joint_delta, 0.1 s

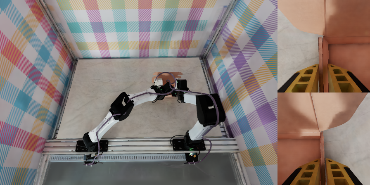R joints 6 96 40 7 4 5, 391 -276 34, 65 -1 -76, -1 -100 0, 6. L joints -57 145 121 -40 -35 -48, 393 -129 34, 67 1 -75, -1 -100 -3, 13. Camera -162 0 963, 50 0 -86, -1 -100 -1

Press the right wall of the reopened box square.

R500500500500500500497 L501494491509505505493
